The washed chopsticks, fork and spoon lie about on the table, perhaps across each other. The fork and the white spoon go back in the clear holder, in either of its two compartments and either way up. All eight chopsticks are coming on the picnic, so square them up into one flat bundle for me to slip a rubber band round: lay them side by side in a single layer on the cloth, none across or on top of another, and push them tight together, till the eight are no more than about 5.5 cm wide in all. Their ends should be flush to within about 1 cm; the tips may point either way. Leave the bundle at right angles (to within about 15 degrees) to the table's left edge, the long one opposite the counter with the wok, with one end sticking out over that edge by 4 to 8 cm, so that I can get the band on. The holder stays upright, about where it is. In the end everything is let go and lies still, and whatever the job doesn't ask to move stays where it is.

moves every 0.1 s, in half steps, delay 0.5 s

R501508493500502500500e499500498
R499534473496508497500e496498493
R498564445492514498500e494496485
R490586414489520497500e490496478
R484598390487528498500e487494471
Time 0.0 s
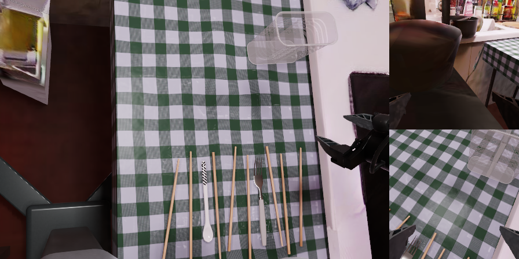C570 R629667285470583548584499554082e621573194 L404670270531530590595497468083e421614153

R471600370486532499500e485494467
R462592362486534499500e484494466
R450578361486534499500e481494465
R446560370486534499500e482494467
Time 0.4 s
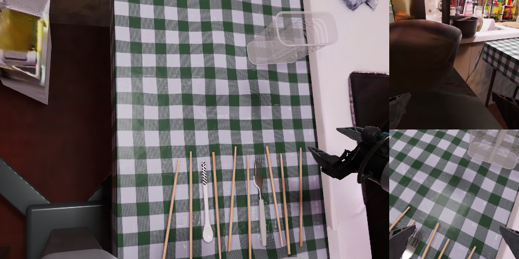C570 R629678275477585547589499546082e620572191 L404670270531530590595497468083e421614153

R448544390488530499500e483494473
R455528415491524500500e487496480
R471514450494514501500e491498487
R488504482498506501500e496500493
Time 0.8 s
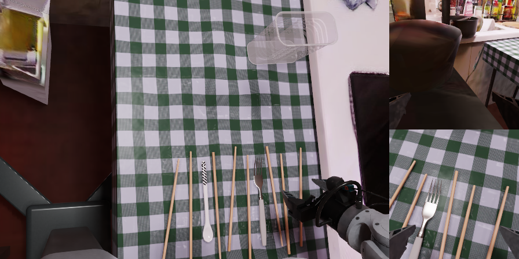C570 R623697248490590542597500523082e617571185 L404670270531530590595497468083e421614153

hold
hold
hold
hold
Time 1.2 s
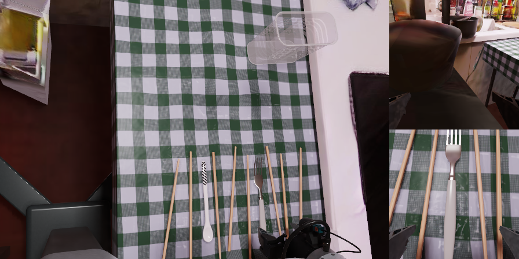C570 R614704230497593537600500507082e615571181 L404670270531530590595497468083e421614153

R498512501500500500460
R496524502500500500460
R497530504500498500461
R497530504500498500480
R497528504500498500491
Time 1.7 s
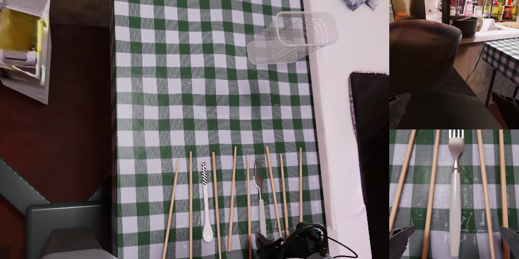C570 R614704230498593537600500506082e615571181 L404670270531530590595497468083e421614153

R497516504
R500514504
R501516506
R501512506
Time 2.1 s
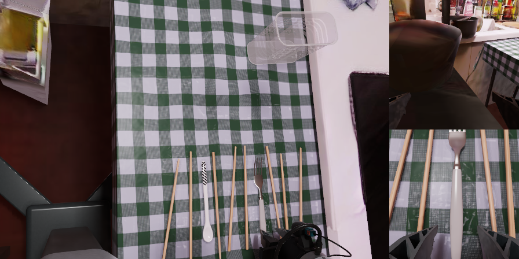C570 R614709230498593537600500506032e617574182 L404670270531530590595497468083e421614153

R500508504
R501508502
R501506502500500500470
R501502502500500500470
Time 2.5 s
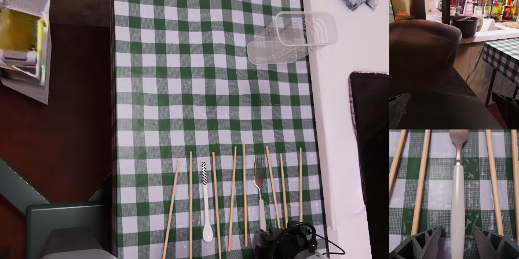C570 R613712231498593537600500507030e618577184 L404670270531530590595497468083e421614153

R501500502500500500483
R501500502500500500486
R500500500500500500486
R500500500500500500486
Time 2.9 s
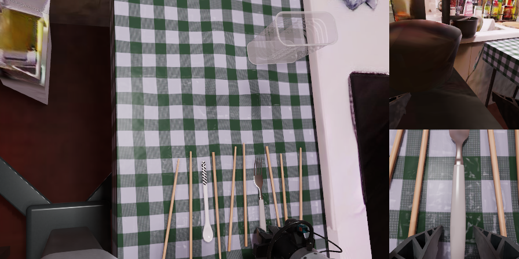C570 R613714231497593537600500507017e619579185 L404670270531530590595497468083e421614153

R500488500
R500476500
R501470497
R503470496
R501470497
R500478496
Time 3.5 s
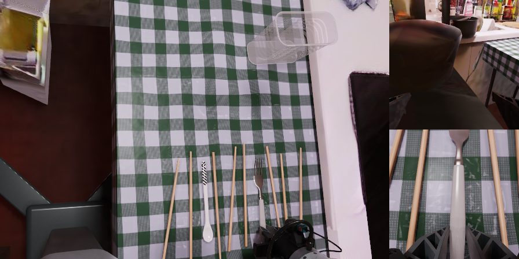C570 R613713232497593537600500507015e619578185 L404670270531530590595497468083e421614153

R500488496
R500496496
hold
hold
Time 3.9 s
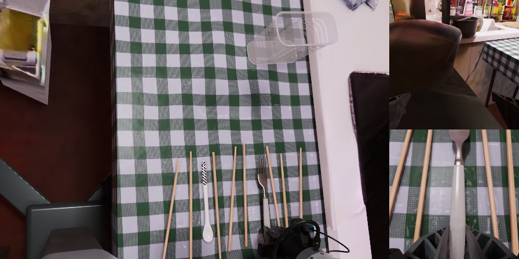C570 R614707232497593537600500507015e617574183 L404670270531530590595497468083e421614153

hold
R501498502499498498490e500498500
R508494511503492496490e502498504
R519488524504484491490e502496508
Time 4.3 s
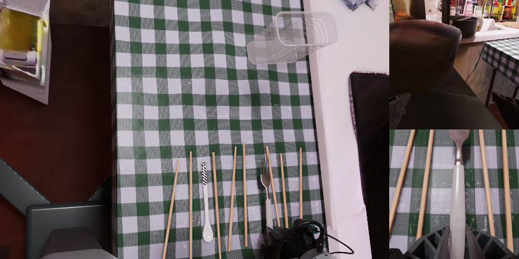C570 R614706232498593537600500506015e616572182 L404670270531530590595497468083e421614153

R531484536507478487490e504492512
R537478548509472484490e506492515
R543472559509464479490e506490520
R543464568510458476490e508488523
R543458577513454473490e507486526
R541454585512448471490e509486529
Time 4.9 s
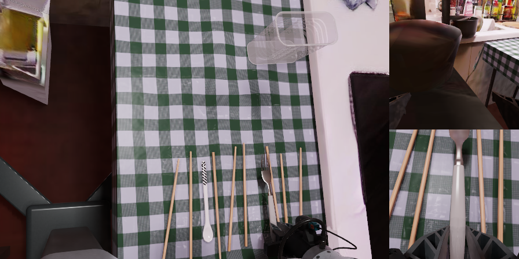C570 R617704236499592539598494517014e616571183 L404670270531530590595497468083e421614153

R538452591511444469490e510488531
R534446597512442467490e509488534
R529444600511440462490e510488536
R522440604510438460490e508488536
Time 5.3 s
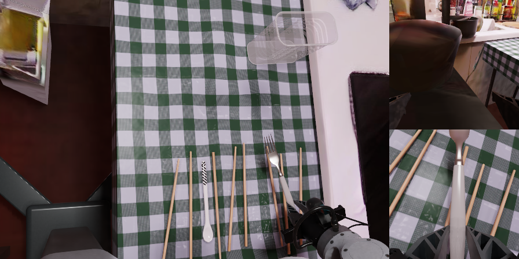C570 R625696250501588547587476544014e617569187 L404670270531530590595497468083e421614153

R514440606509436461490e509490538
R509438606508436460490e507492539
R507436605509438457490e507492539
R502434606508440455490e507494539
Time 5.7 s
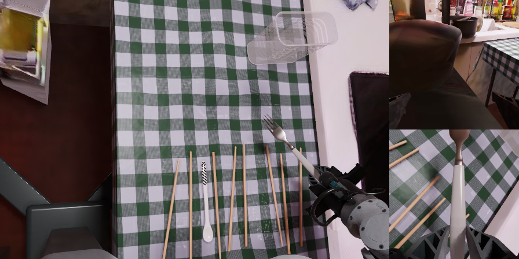C570 R633685269501584555552453571014e619566193 L404670270531530590595497468083e421614153

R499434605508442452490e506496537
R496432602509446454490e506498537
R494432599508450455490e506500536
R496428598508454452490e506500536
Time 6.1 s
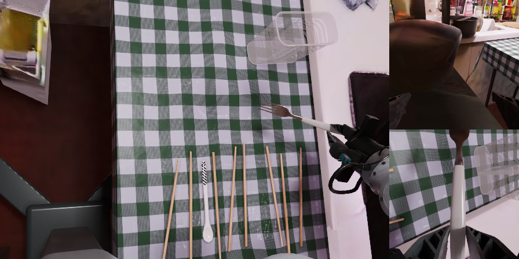C570 R635672291500580560498440580014e620565200 L404670270531530590595497468083e421614153

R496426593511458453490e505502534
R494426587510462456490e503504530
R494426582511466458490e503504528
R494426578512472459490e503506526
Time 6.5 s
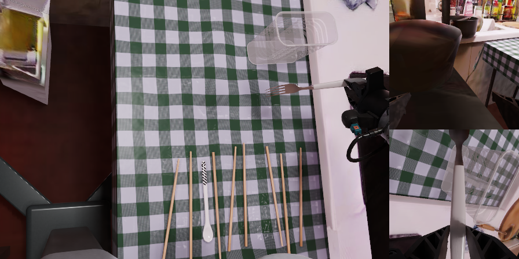C570 R635658312502576565447446565015e621564207 L404670270531530590595497468083e421614153

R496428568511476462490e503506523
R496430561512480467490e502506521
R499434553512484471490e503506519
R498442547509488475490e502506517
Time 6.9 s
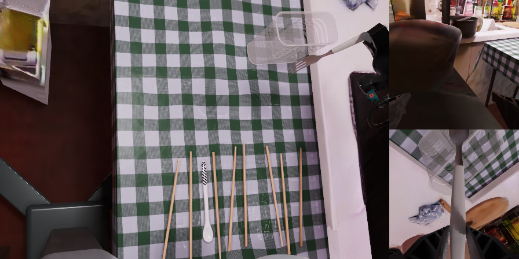C570 R634641330508569572416466542015e622564213 L404670270531530590595497468083e421614153

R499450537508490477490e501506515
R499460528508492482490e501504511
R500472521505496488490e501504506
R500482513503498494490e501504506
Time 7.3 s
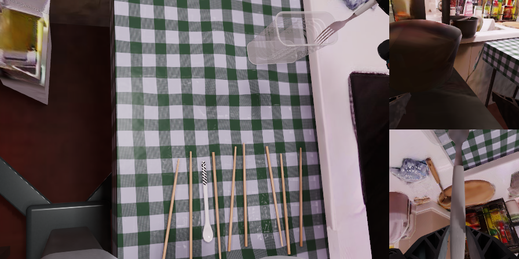C570 R634626343513560579404487525015e622565218 L404670270531530590595497468083e421614153

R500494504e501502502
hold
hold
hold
